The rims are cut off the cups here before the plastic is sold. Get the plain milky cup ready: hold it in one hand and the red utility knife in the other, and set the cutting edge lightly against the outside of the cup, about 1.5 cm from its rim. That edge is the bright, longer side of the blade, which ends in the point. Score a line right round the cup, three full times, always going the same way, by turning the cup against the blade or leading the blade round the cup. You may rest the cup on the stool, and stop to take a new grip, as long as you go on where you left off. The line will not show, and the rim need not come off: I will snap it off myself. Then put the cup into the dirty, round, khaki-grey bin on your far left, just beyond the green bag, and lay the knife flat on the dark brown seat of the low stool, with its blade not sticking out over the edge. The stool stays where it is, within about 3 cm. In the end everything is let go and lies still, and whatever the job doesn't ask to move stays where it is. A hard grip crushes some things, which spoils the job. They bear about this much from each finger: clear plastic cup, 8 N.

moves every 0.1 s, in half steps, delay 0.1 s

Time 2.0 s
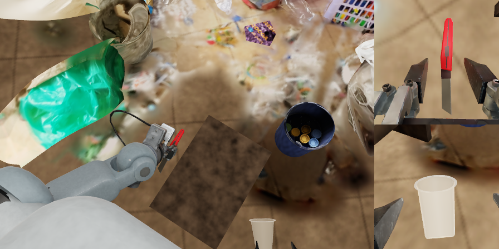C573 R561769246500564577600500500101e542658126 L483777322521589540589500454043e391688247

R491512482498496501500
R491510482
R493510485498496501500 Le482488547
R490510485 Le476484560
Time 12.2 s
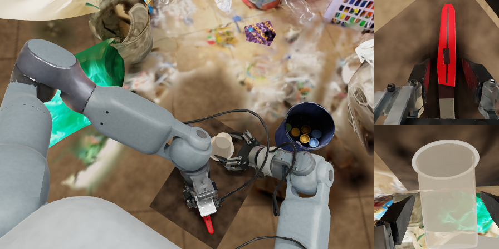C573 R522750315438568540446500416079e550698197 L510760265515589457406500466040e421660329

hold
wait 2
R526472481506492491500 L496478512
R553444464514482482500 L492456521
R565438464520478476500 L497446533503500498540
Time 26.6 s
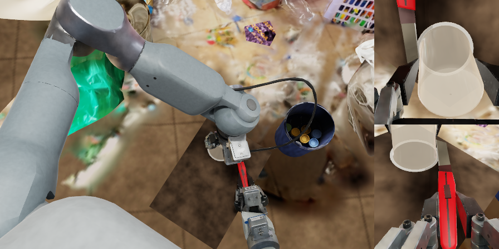C573 R538757294491556582597486520020e575672157 L523752313500600498402500482065e450632341

L502498503502554499500
L502498503502556499500
L503498501500556500500
L504498500500556500500
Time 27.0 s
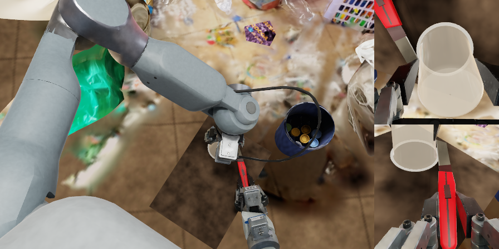C573 R538757294491556582597486520020e575672157 L523752314499600498402500520065e453628341

L506498501502556499500
L506498501501556497500e507490500
L505498497499556498500e504494500
L506498494499554498500
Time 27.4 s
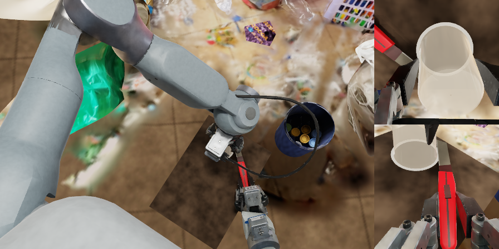C573 R538757294491556582597486520020e575672157 L523752315498600499419499558065e455624341

L506498499499554498500
L506498499499556498500
L506498499500556500507
L508498497502554499500
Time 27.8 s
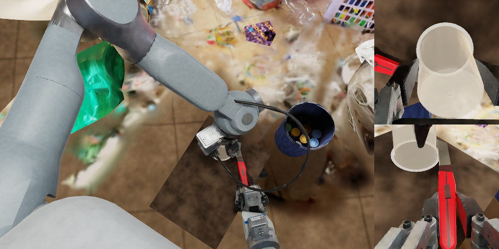C573 R538757294491556582597486520020e575672157 L523752314498600499449500586065e457621341

L508498497501554497500
L505498497499556498500
L504496495497556499500e532462492
L506496494499554498500e542452488
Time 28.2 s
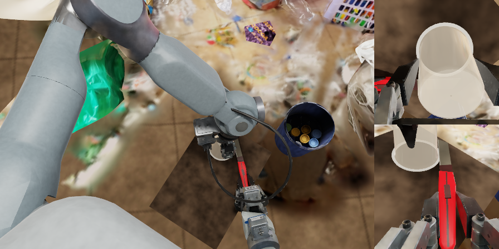C573 R538757294491556582597486520021e575672157 L523752314498600500487500599065e460618341

L504496502502554499500
L504498502502554499500
L504498500500556500500e548450479
L506498499500556500500e557444474
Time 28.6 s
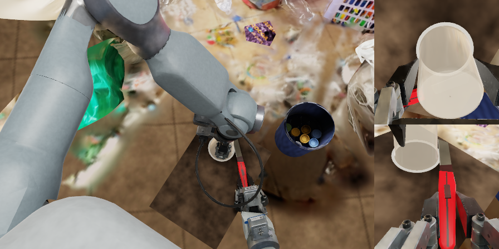C573 R538757294491556582597486520021e575672157 L523752314498600500527501596065e467611339

L505496504502556499500
L505496504501554497500
L504496502499556498500
L504498500499556498500
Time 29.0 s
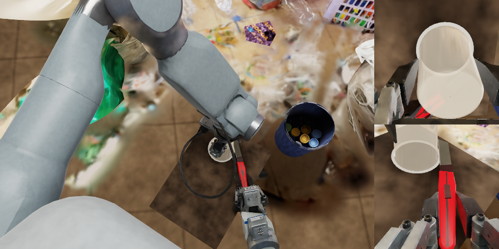C573 R538757294491556582597486521021e575672157 L524752314498600501564501577065e476602334

L504498502502556499500e508492495
L504498502502556499500e498500501
L506498494497554499500
L506498494497554499500
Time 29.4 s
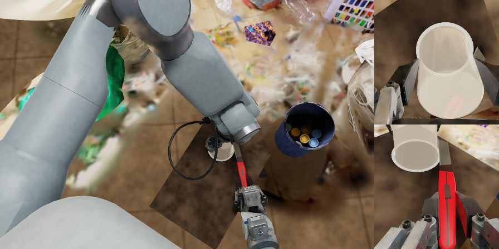C573 R538757294491556582597486521021e575672157 L524752314498600502589501545065e478600332

L504496502502556499500e500496500
L502498503502556499500e488504507
L505498492496552498500
L505498492497554499500
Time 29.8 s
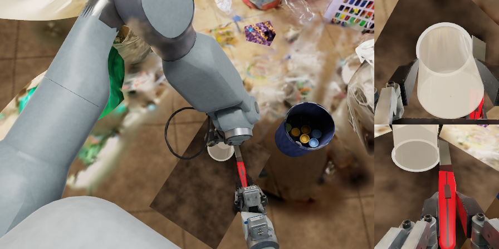C573 R538757294491556582597486521021e574672157 L524752314499600502600500505065e480599331

L501498502500532500500
L501498502500508500500e493504504
Le487506510
hold
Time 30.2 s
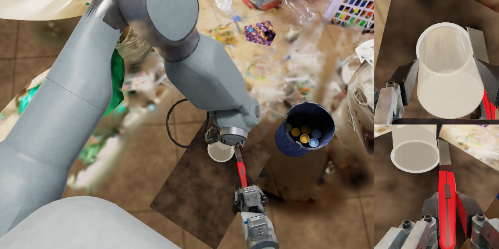C573 R538757294491556582597486521021e574672157 L524752314500600502599501487065e481598330

L503498498
hold
hold
L497500499500498500525
L490502499500494500525
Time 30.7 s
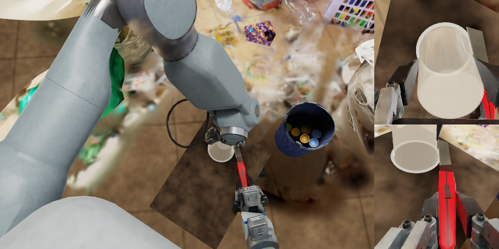C573 R538757294491556582597486521021e574672157 L524752314500600502599500487068e480598331

L492502498500492500519
L495502496500492500505e481512512
L500500496500452500500e459532528
L497500495497412499500
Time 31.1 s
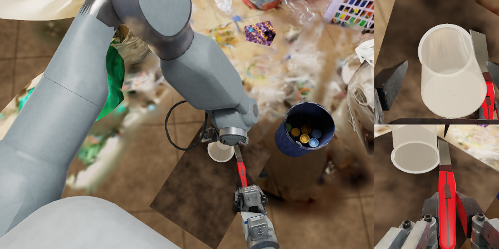C573 R538757294491556582597486521021e574672157 L523752315500600503600500498089e477600333

R500502500 L499502491497398499500
R500504500 L503502493499398498500
R500504500 L504500491499398498500
L500500493497398499500
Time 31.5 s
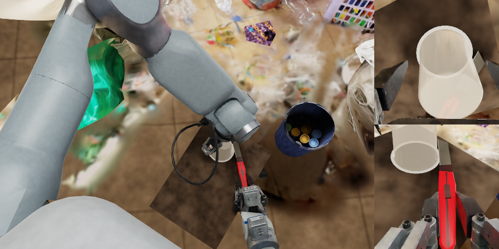C573 R538757294491556582597486520021e574673157 L523752315498600502575500566089e466610339

L503502489497400499500e506496499
L500500504503392501500
L493502511504380502500
L490502504500372504500
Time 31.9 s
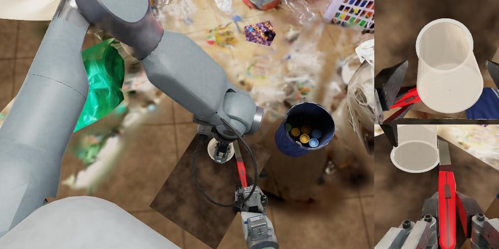C573 R538757294491556582597486520021e574673157 L524752314500600500520500598089e461616341

L489502497498370504500e488518503
L488500500499370503500e487516501
L486500508501374506500
L490500499499390503500
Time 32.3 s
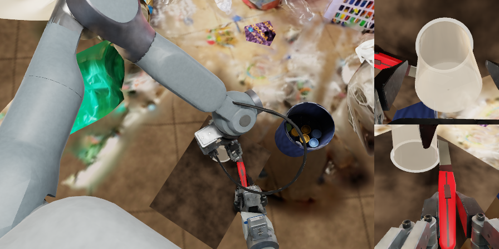C573 R538757294491556582597486520021e574673157 L522752314499600499431500572089e456622341

L501500497500396500500
L498500497500398500500
L501502494500398500487e462562495
L500502496497398499487e457568491
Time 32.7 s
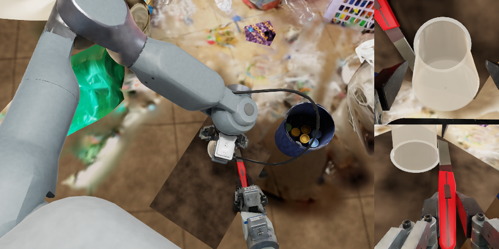C573 R538757294491556582597486520021e574673157 L522752315500600499401500514088e451629341

L499502491497440499490
L501500497500484500500
hold
hold
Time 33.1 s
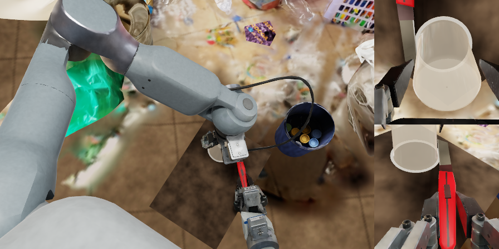C573 R538757294491556582597486520021e574673157 L522752314500600499402500478077e447636341

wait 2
L503500493
L507500489
L506500491500500500486
L502500496498500501486
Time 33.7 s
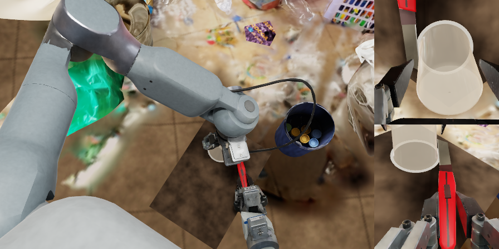C573 R538757294491556582597486520021e574673157 L523752313500600499402500479075e447636340

L498500501498498501489
hold
hold
hold
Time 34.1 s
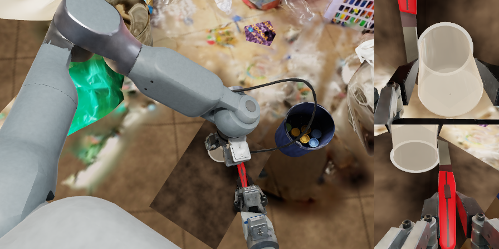C573 R538757294491556582597486520021e574673157 L523752312500600498402500478065e448636340

hold
L503502505
L506500510
L506500510
L504502507502524499500
L503500505502548499500
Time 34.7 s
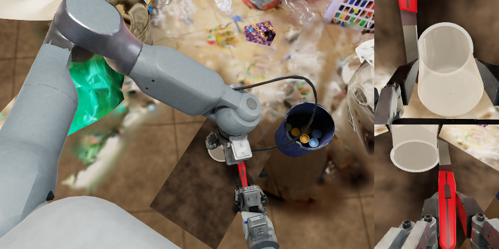C573 R538757294491556582597486520021e574673158 L523752313500600498402499481065e448636340

L502500503502558499500
L501500502502558499500
L503500501502556499500
L506500499499556498500e510490501
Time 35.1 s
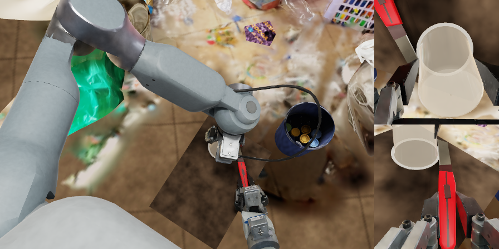C573 R538757294491556582597486520021e574673158 L523752314499600498402499520065e450632341

L506500499499558498500e507492500
L506500499499556498500
L508500497501556497500
L508500497501556497500
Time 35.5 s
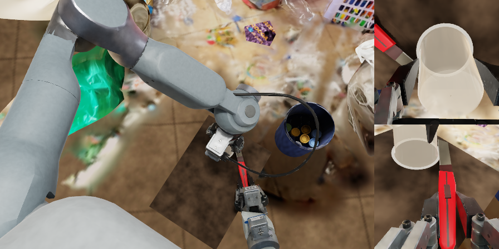C573 R539757294491556582597486520021e574673158 L523752315498600498418500558065e452629341

L507498496499556498500
L507498496500556500500
L507498496500556500500
L507498496499556498500
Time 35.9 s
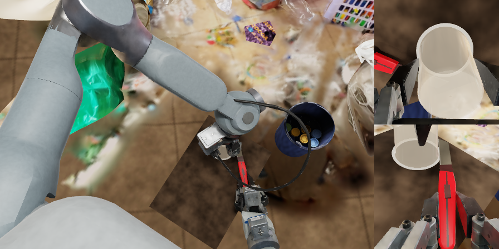C573 R539757294491556582597486520021e574673158 L523752315498600499448499586065e455625341

L508498497499556498500
L507498496499556498500
L506498494499556498500e539454495
L506498494500554500500e549442491
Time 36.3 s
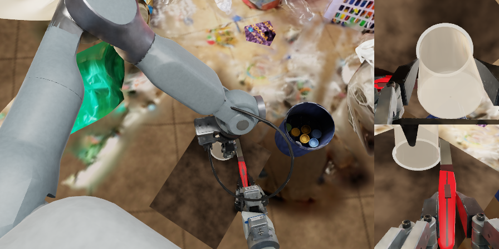C573 R539757294491556582597486520021e574673158 L524752315498600499487500599065e457622341

L504498500502556499507
L503498501500556500500
L502498499500556500500e552442482
L503498501500556500500e564434474
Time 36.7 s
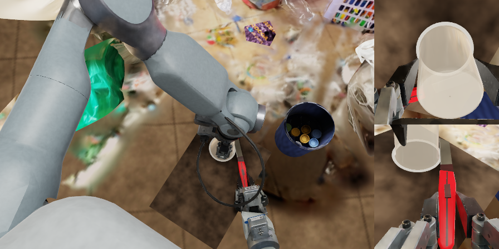C573 R538757294491556582597486520021e574673158 L524753314498600499527501596065e464613339

L501496509502556499500
L500498507502556499500
L501498506502556499500
L502498503502556499500
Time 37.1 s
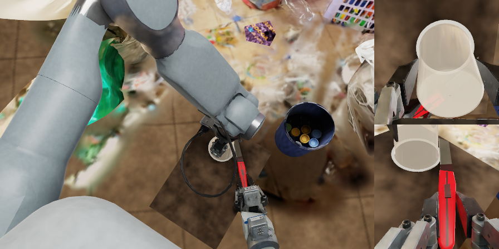C573 R538757294491556582597486520021e574673158 L524752314498600500567501574065e475603335

L502498503502556499500
L503498501502556499500e507494496
L503498501502556499500e497502502
L505498497499554498500
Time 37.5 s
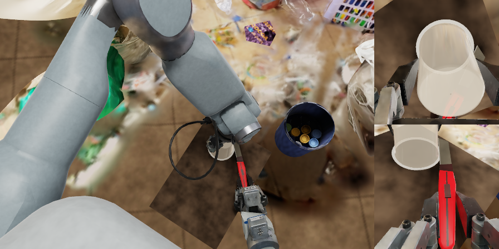C573 R538757294491556582597486520021e574673158 L524752315499600502591500541065e479600332

L505498497500556500500
L504498502500558500500e502500499
L504498502500556500500e490506506
L506498501499552498500
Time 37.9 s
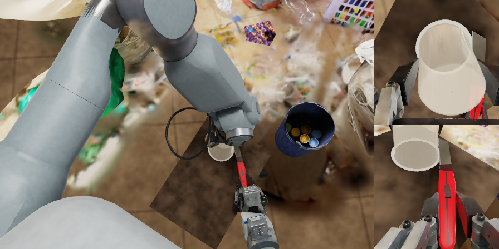C573 R538757294491556582597486521021e574673157 L524752314499600502600501505065e480599331

L506498499499532498500
L504498502502508499500
L505500504
L505498504
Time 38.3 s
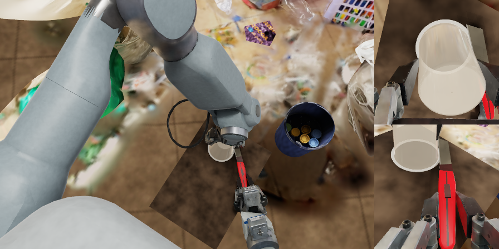C573 R538757294491556582597486520021e574673157 L524752313499600501599501487065e480599331

L505498504
L505498504
L505498504
L504500502
L504500502
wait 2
L498500501500498500526
L494500499500494500526
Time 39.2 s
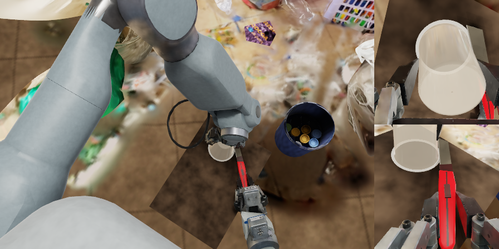C573 R538757294491556582597486520021e574673157 L525752314500600502599500487068e481599331

L491500496498492501519
R508500502 L489502493497494502505e479514515
R508500502 L490502492498452501500e457534529
R508500502 L489504490497410502500
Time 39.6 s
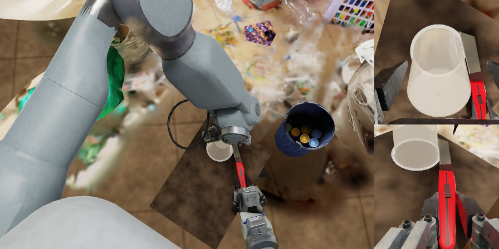C573 R537757294490556582597487521021e574673157 L525752315501600503600499498089e478600333

R506500501 L488506484495398503500
R506500501 L493504485496398500500e431572533
L495504484496398500500e428578528
L493504481496398500500
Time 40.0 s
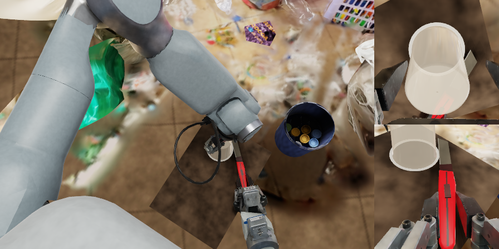C573 R538757294490556582597486521021e574673157 L524752316499600503575499566089e466610339

L497504480494400499500
L492502495498392501500
L485504498499382503500
L486504492498376504500
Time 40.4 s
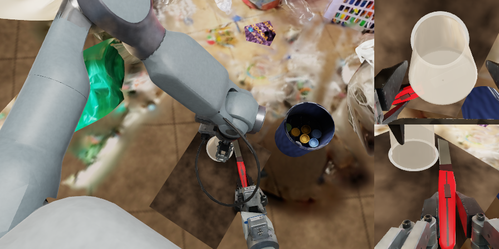C573 R538757294491556582597486520021e574673158 L525752315500600501519499598089e462615340

L489504486495372503500e488520503
L488502489497372502500e487520501
L489502497499376503500
L492504491497390499500
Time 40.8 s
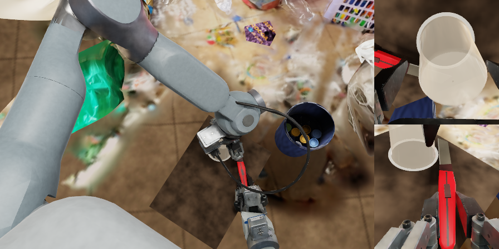C573 R538757294491556582597486520021e574673158 L523752315498600500431499572089e457622341

L500504488496396498500
L498504489497398499500
L501504490497396499486
L500504493499396498486e458568493
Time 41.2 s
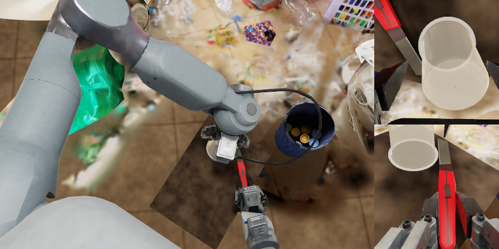C573 R538757294491556582597486520021e574673158 L523752314499600499401499514088e452629341

L499504494499440498490e468548494
L500504488496484498500
L501502494
L501502494
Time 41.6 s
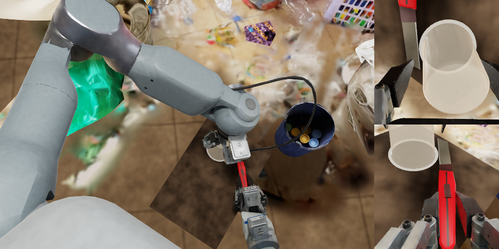C573 R538757294491556582597486520021e574673158 L523752314500600499402500479077e448636340

L501502494
L501502494
hold
hold
hold
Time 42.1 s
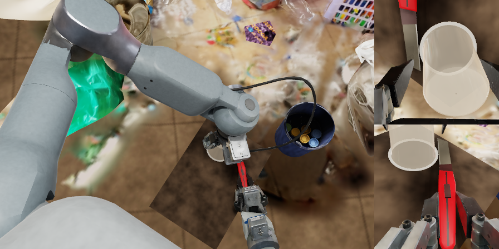C573 R538757294491556582597486520021e574673158 L523752313501600498402500479077e447636340

hold
L494500499
L492500498
L493500500500500500485
L497500499500500500485
L498502501501500502490
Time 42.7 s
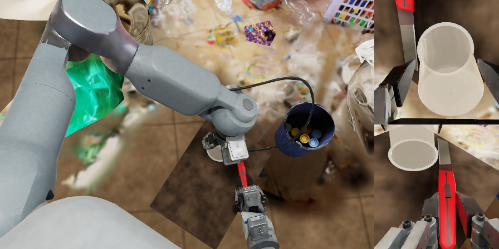C573 R538757294491556582597486520021e574673158 L522752313501600498402500478069e446636341

hold
hold
hold
L504500502
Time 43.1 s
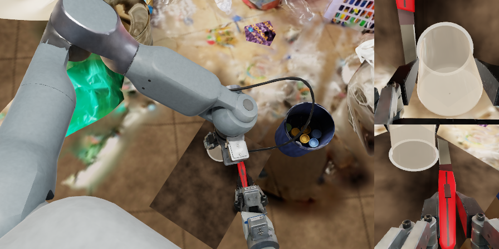C573 R538757294491556582597486520021e574673158 L522752313501600498402500478064e447636341

L509500504
L513502506
L508500505500524500500
L505500504499546498500
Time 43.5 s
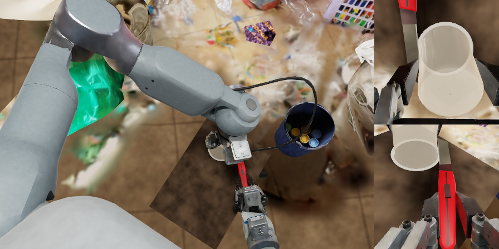C573 R538757294491556582597486520021e574673158 L523752314500600498402500482064e448636340

R494500499 L502500503500556500500
R494500499 L501500502500556500500
R494500499 L503500501502556499500
R494500499 L503500501502556499500
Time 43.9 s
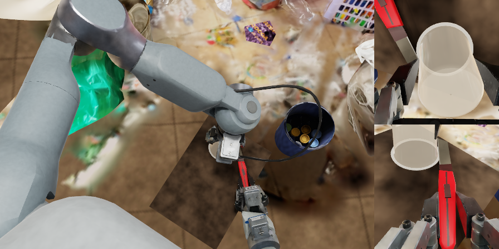C573 R539757294491556582597486520021e574673158 L524752314499600498402500520064e451632341

R494500499 L503500498500556500500e507492500
R494500499 L505498497499556498500e504494500
R496500500 L505498497499554498500
R496500500 L505498497499554498500
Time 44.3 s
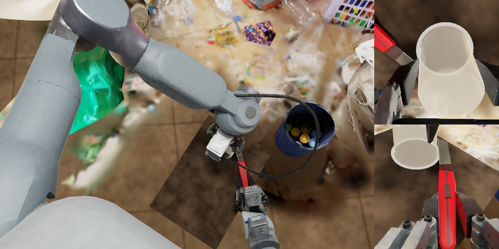C573 R539757294491556582597486520021e574673158 L523752315498600499419499558065e453629341

L507498496499556498500
L507498496499556498500
L508498495499556498500
L508496495499556498500
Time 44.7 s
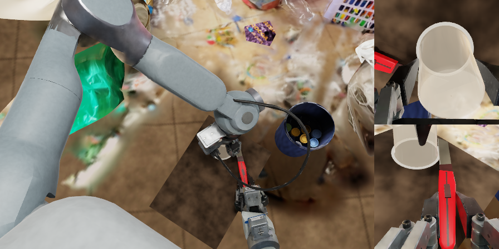C573 R539757294491556582597486520021e574673158 L523753315498600499453500588065e455624341

L507496496500556500500
L507496496500556500500e533462496
L508496495499556498500e539454495
L506496501500554500500
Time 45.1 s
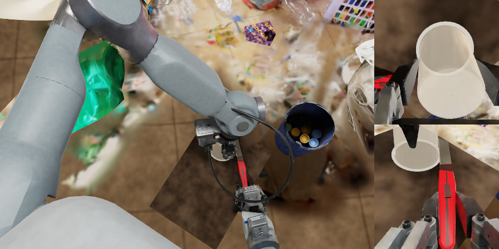C573 R538757294491556582597486520021e574673158 L524753315498600500493500600065e460619341

L504496500500554500500
L506498499499556498500e544450487
L506496499499556498500e556438480
L505496504502556499500
